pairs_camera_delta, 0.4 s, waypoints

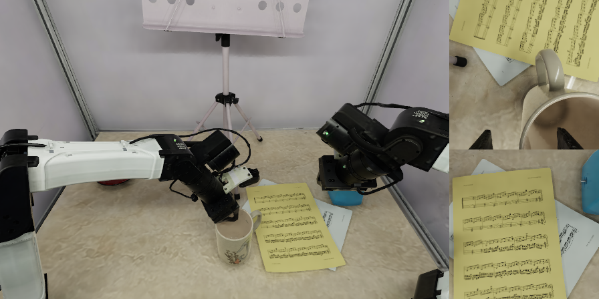R 239 69 588, -4 31 95, 100 1 4, 42. L 10 148 648, 42 57 71, 41 58 -71, 51. Camera 666, -1 -77 -64

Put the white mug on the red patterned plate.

R: grip=+1 | L: position x=+2 y=+13 z=+10 rotation rx=-0.5 ry=-0.5 rz=-0.4 grip=+1
